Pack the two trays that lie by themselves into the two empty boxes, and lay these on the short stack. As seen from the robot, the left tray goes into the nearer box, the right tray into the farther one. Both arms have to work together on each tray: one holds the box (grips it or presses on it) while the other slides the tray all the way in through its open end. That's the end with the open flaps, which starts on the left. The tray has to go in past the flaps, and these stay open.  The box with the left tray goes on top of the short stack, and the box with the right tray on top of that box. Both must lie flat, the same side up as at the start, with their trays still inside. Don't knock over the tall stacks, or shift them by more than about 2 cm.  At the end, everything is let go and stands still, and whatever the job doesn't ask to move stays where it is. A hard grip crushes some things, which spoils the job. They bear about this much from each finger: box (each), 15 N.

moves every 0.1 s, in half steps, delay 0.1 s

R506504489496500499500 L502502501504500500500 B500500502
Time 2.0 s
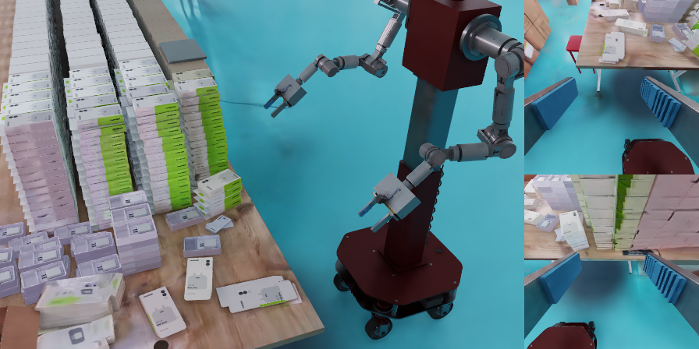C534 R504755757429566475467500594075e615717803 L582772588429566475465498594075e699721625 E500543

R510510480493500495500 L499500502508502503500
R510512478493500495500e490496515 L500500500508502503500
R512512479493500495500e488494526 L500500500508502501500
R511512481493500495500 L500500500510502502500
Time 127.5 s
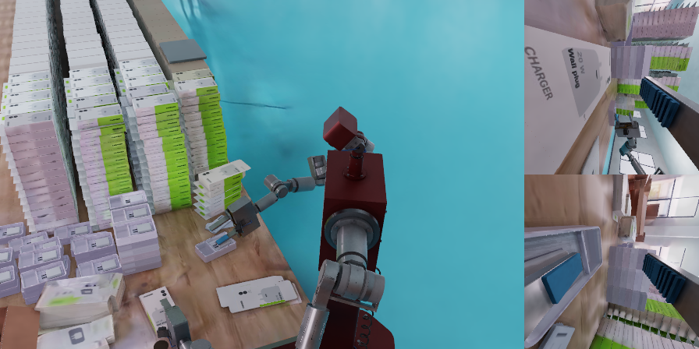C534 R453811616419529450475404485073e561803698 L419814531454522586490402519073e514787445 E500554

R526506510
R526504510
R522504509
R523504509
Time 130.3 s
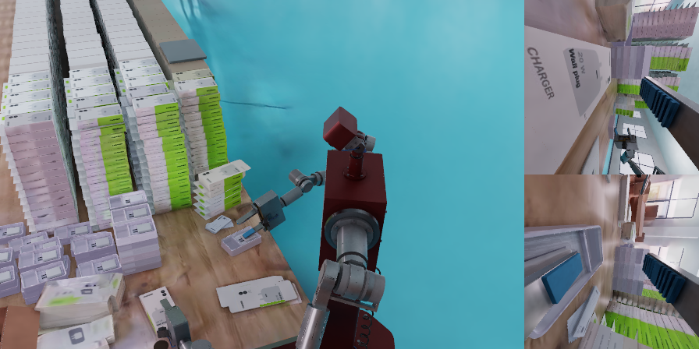C534 R477811625419529450475404485073e585800707 L419814531454522586490402519073e515787445 E500554

R508504503
R508504503
R508506503
R507504503
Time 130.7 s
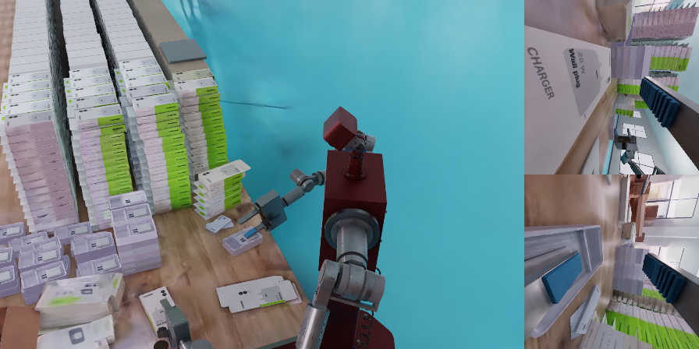C534 R478811626419529450475404485073e587799708 L419814531454522586490402519073e515787445 E500554

R504504501e511502492
R502504500e509502493
R502504500
R502506502
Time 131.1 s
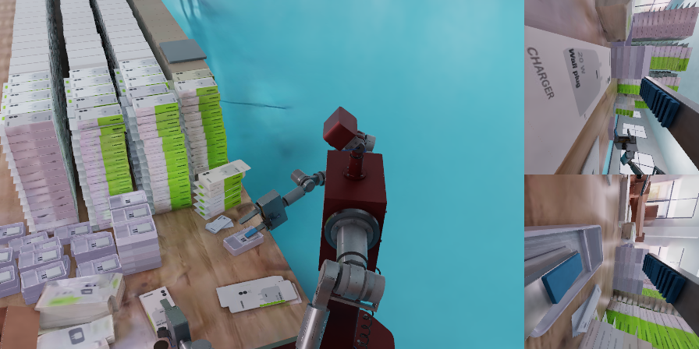C534 R479811626419529450475404485073e588799707 L419814531454522586490402519073e515787445 E500554

R502504502
hold
R502506500
R502506500
R500504500
R500504500
R502504502
R502504502
R502504500
R513504504 L500494498507500503500
R524506511500504500500 L502488498509500505500
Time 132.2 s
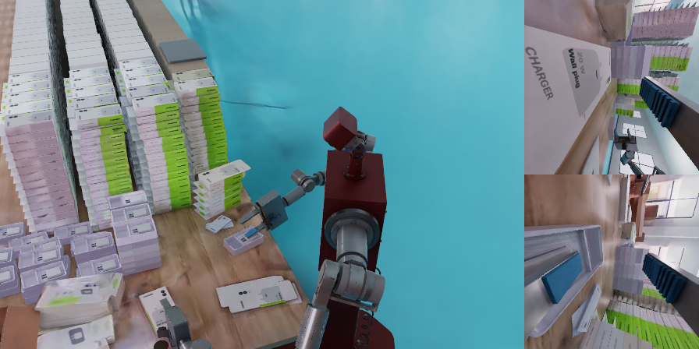C534 R479811626419529450475404485073e589799707 L419814531454521586491402519073e515787445 E500554

R526506512 L502486498508500503500
R523504509502502498500 L502488498508500503500
R524504511502504498500 L500492500504500501489
R526506512 L498494502498500500489
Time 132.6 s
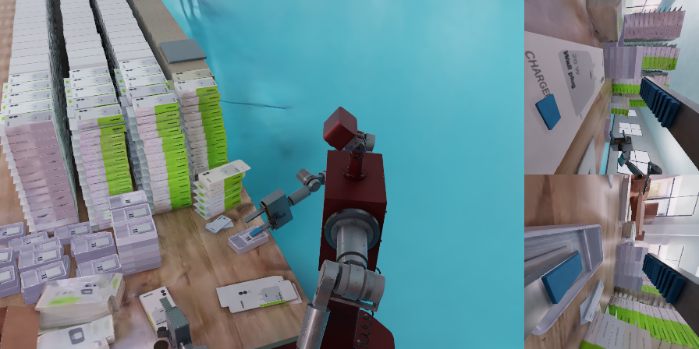C534 R484811628417529452475404485073e595797707 L419811531453514587494401513070e516790447 E500554

R528506510500504498500 L498494502
R523504509e540494484 L500494502
R524506511502504500500e540492486 L500496502498500498483
R526506510 L498496502498500498483
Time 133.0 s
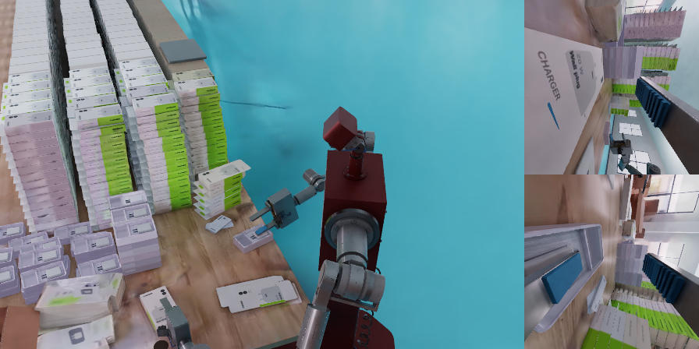C534 R489811630416529454475404486073e603795706 L419811531453516587493401514058e516789447 E500554

R526504512502504498500 L497496505498500498494
R524506511 L499498504
R524506511500504498500 L500498502498500498481
R526504512e542482486 L498500500498500498481
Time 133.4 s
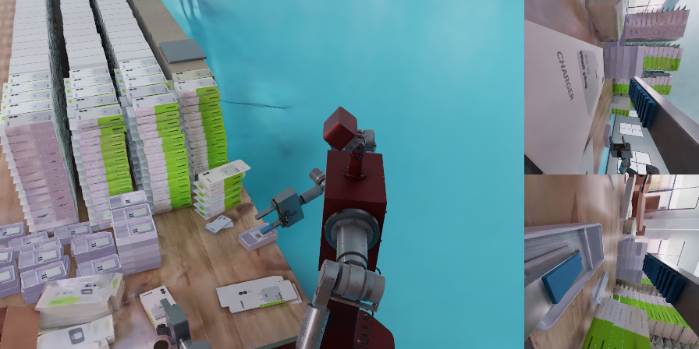C534 R494811632415529457474404487073e610792705 L419810532453518587491402515041e515788446 E500554

R528506512502504498500 L498502500498500500493
R524506511 L500500502
R513506504 L500502502496500499483
R504506501 L498506502495500497483
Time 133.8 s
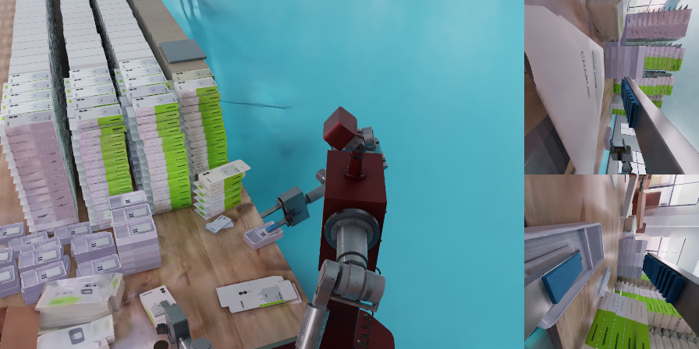C534 R499811635414529459474404488073e617789703 L419811532453519586491402517023e514787445 E500554

R502494502 L498502500498500498487
R502480500 L500500500500500500492
R502484500
R500480500
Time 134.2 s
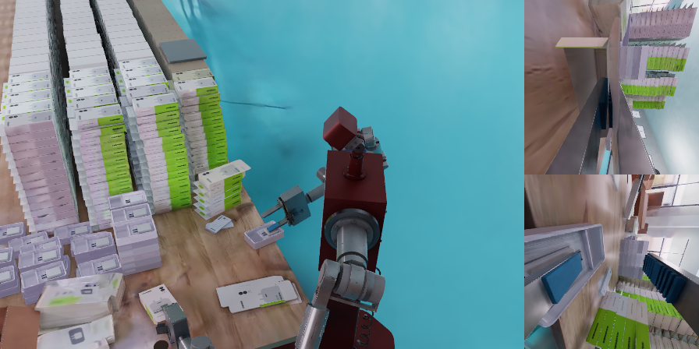C534 R500810634414531458472405486073e618788703 L418811532454521586490402519002e514786444 E500554

R500476500
R500476502
R500478502e508504485
R500482500e509506480
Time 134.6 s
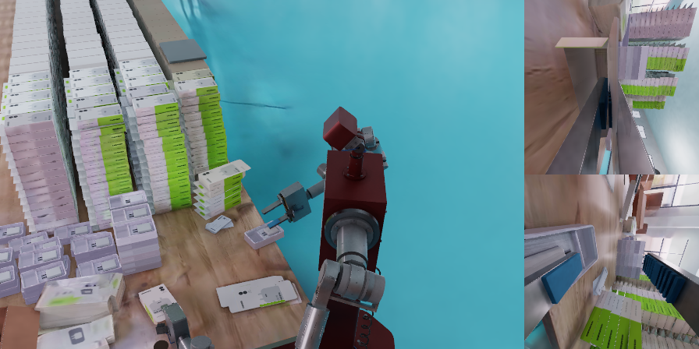C534 R500806634415531458472405486073e618789703 L418811532454521586490402519002e514786445 E500554

R500490498 L500492500502500502500
L500484500505500503500
L500484500507500503500
L500486500
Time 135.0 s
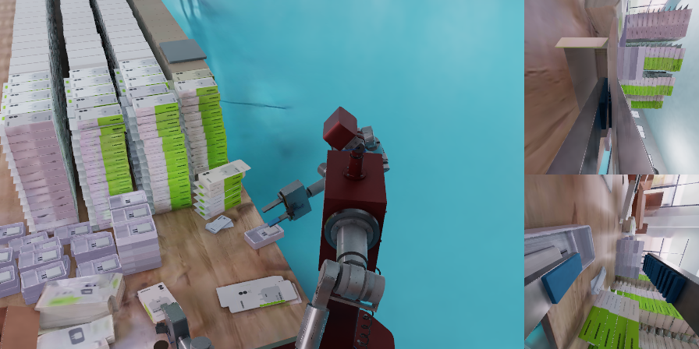C534 R500804634415531458472405486073e619789701 L418810532453519586492402517002e514786445 E500554

L500488502504500501500
Re508502487 L500490500505500503500
Re510502484 L500490500
L500492500502500502500
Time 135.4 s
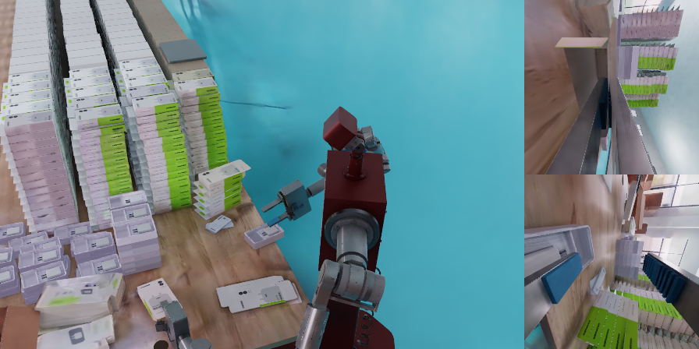C534 R500804634415531458472405486073e619790700 L418807532453515587494401514002e515788446 E500554

L500492500504500501500
L500490500
L500490500502500502500
L500492500
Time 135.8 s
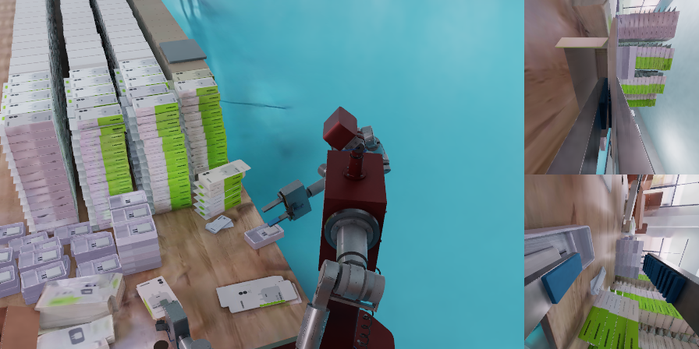C534 R500804634415531458472405487073e620790699 L418805532453512587495401511002e515788446 E500554

Re510502482 L500492498504500501500
Re511502480 L500492500
L500492500
L500492500502500502500
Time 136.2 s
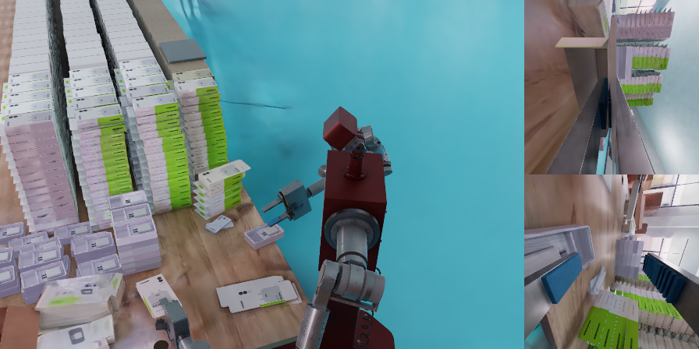C534 R500804634415531458472405487073e621790697 L418804532453510588496401509002e515789447 E500554

L500494500
L500492500504500501500
L500492500
hold
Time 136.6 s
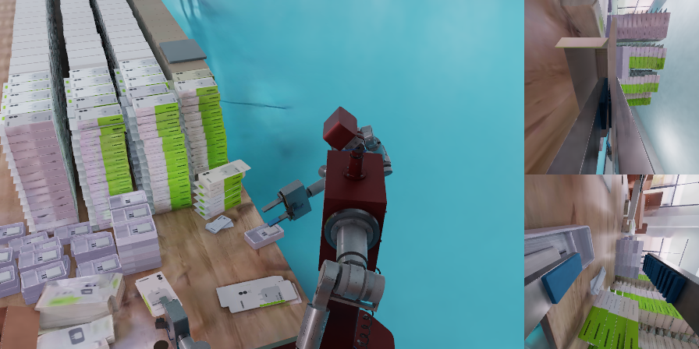C534 R500804634415531458472405487073e621790697 L418802532453508588497400507002e516790447 E500554

Re506500487
Re506500489
hold
hold
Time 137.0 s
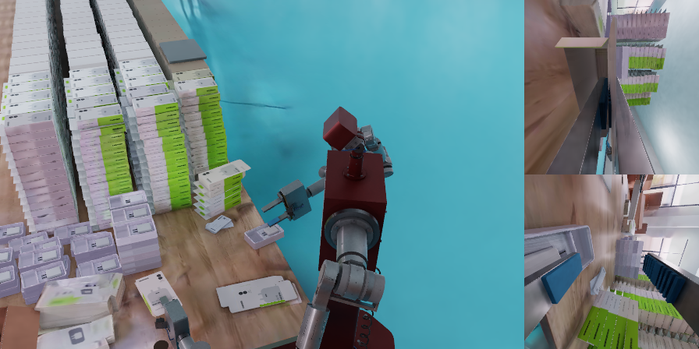C534 R500804634414531458472405487073e622790695 L418802532453507588497400507002e516790448 E500554

hold
hold
B495498503
B491495506
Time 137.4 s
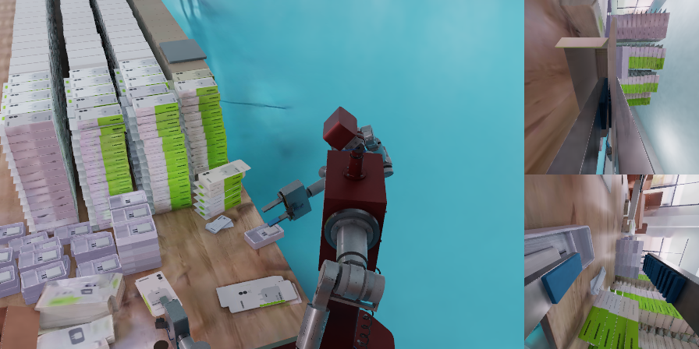C534 R500804634415531458472405487073e622790695 L418802532453507588497400507002e516790448 E500554

B488492508
B486490509
B486490509
B486489509
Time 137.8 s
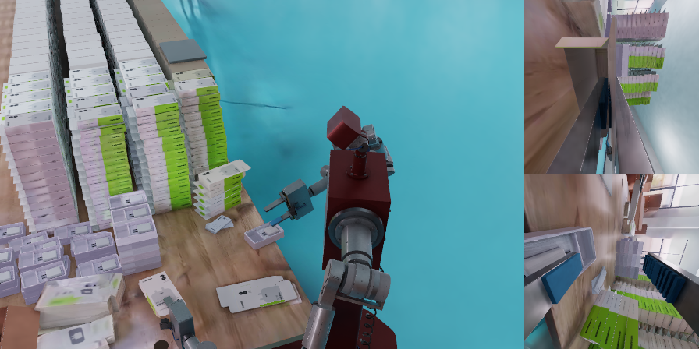C534 R503804635415531457472405487073e624790697 L422802532452507587497400507002e521790448 E500554

B486489509
B486489510
B486489510
B486489510
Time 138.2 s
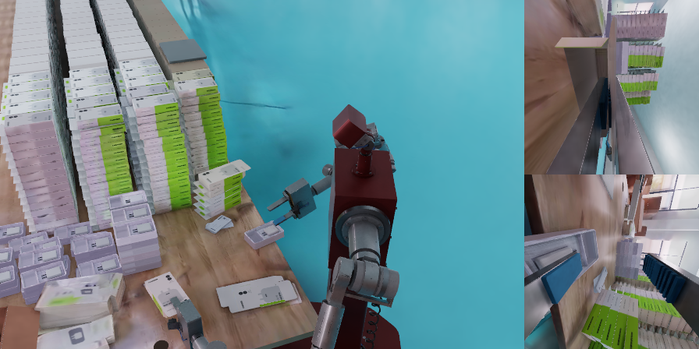C534 R506804636416531456472405486073e626790701 L427802531450507586497400507002e528790450 E500554

B486489510
B486488509
B486488509
B486488509
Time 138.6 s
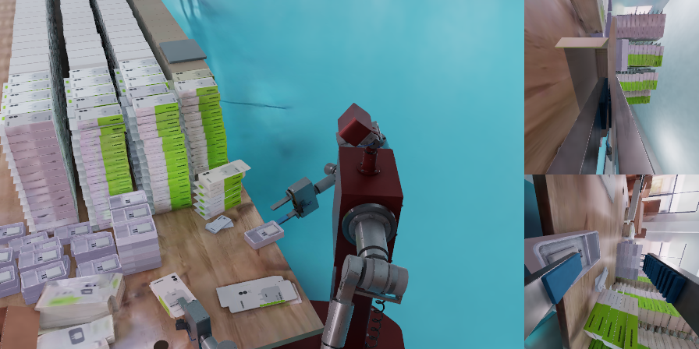C534 R509804637417531454473405486073e627790704 L432802531448507585497400507002e534790451 E500554

B486489510
B486489510
B486489510
B486489510
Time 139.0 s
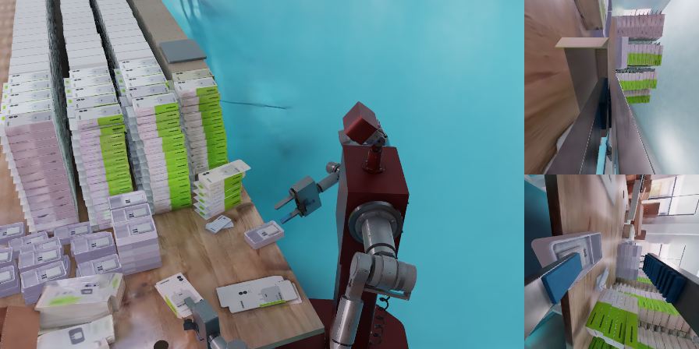C534 R512804638418531452473405485073e629790708 L438802531446507584497400507002e541790453 E500554

B486489509
B486489509
B486489509
B486489510
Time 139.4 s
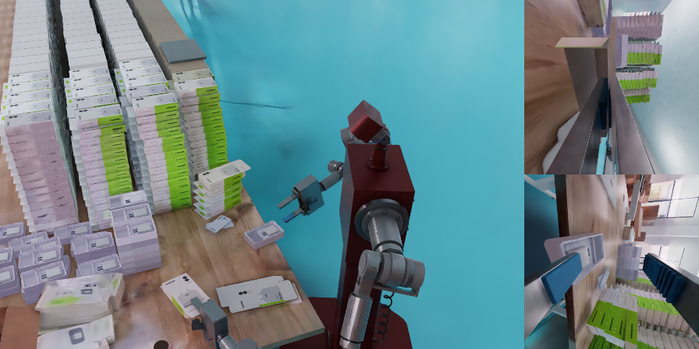C534 R515804640419531451473405484073e631790712 L443802531445507583497400507002e548790455 E500554

B486489510
B486489510
B486489510
B486489509
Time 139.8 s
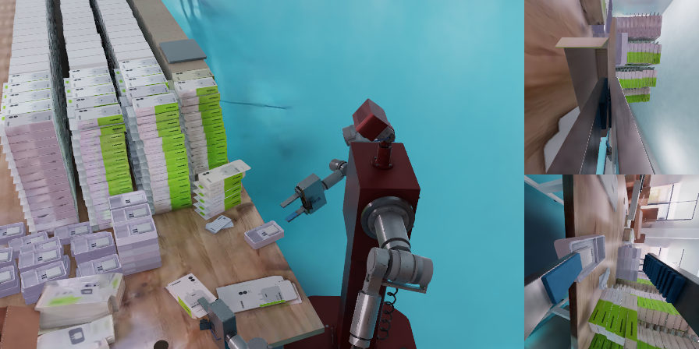C534 R518804641420531449474405484073e632790716 L449802531443507582497400507002e555790457 E500554

B486488509
B486488509
B486488509
B486489510
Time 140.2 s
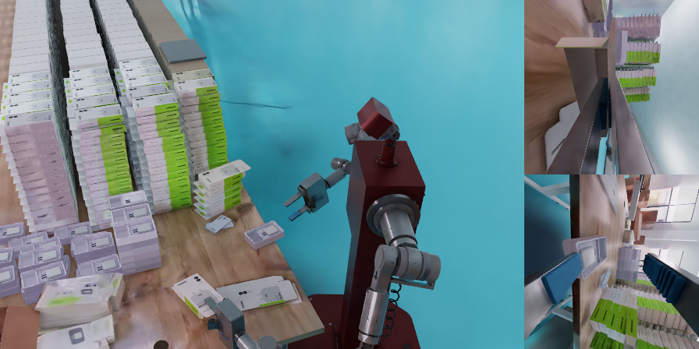C534 R521804643421531447474405483073e634790719 L454802531441507581496400506002e562790460 E500554

B486489510
B486489510
B486489510
B486489509
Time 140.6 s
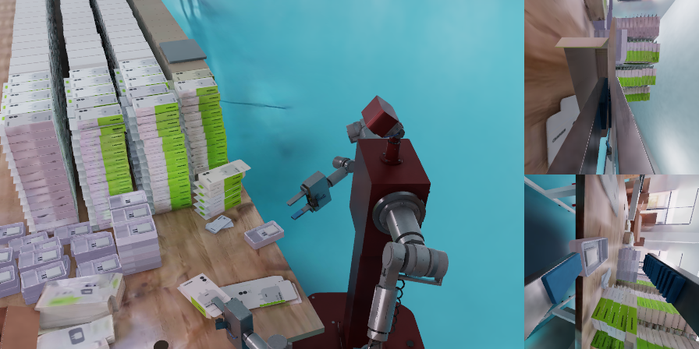C534 R524804644422531446474405483073e635790723 L459802531440507580496400506002e568790462 E500554

B486489509
B486489509
B486489510
B486489510
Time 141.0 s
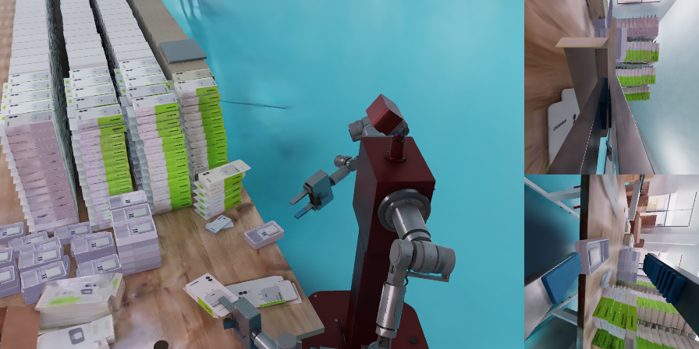C534 R527804646423531444475405482073e637790727 L464802531438507578496400506002e575790465 E500554

B486489510
B485489510
B485488509
B485488509
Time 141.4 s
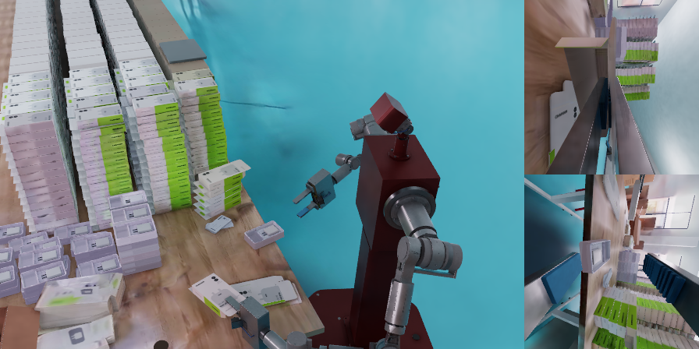C534 R530804647424531443475405482073e638790731 L470802532437507577496400506002e582790467 E500554

B486488509
B486489510
B486489510
B486489510
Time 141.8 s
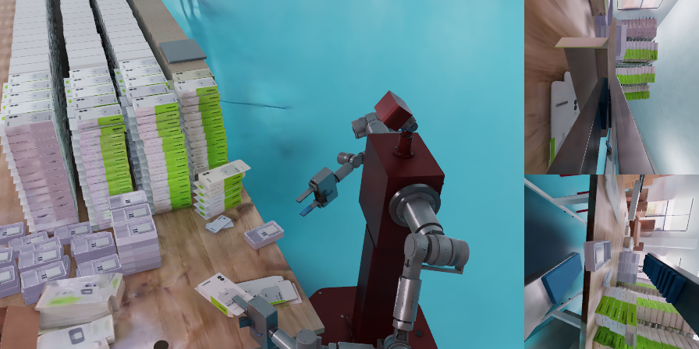C534 R533804649425531441475405481073e639790735 L475802532435507576496400506002e588790470 E500554

B486489509
B486489509
B486489509
B486489509
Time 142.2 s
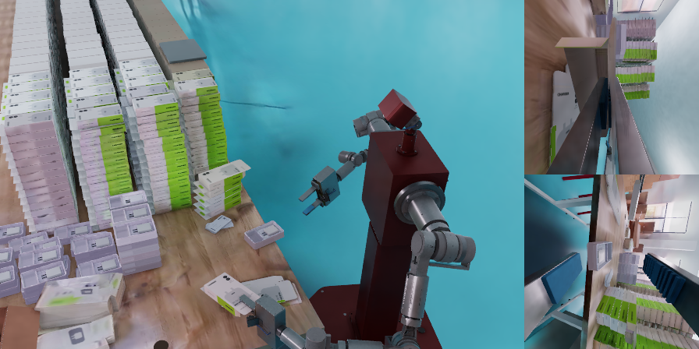C534 R536804651426531440476405481073e641790739 L480802533434507575496400506002e595790473 E500554

B486489510
B486489510
B486489510
B486489510
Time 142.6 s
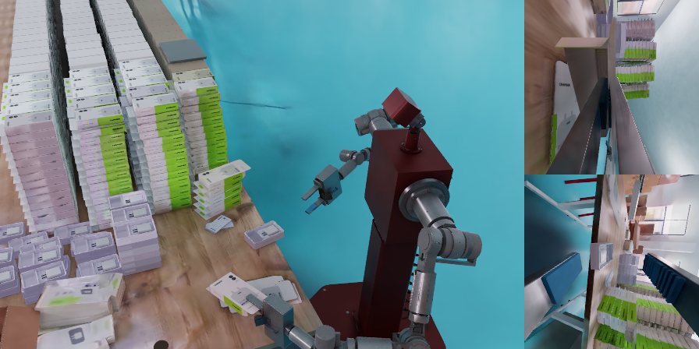C534 R539804653428531438476405480073e642790742 L485802534432507573496400506002e601790476 E500554

B486489509
B486488509
B485488509
B485488509
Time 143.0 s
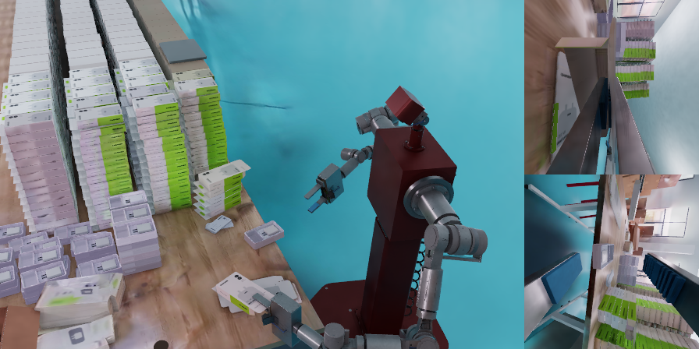C534 R542804655429531437476405480073e643790746 L491802535431507572496400506002e607790479 E500554

B485489510
B486489510
B486489510
B486489510
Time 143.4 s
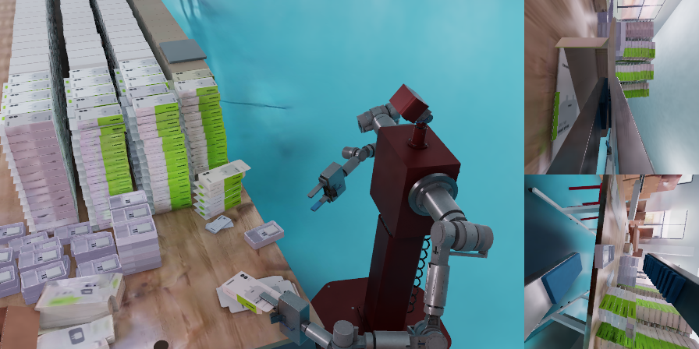C534 R545804657430531435477405479073e644790750 L496802536429507570495400506002e614790483 E500554

B486489509
B486489509
B486489509
B486489510
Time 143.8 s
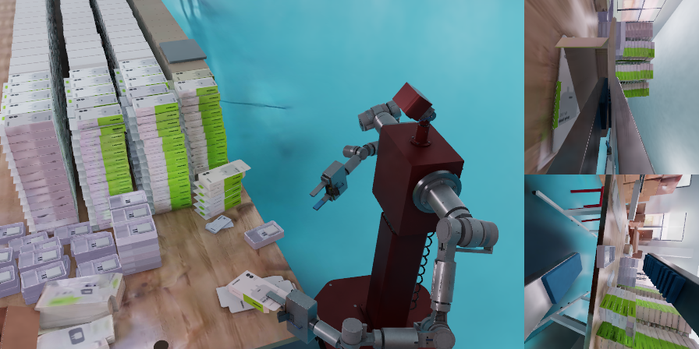C534 R547804659431531434477405479073e644790754 L501802537428507569495400506002e620790486 E500554

B486489510
B486489510
B485489509
B485489509
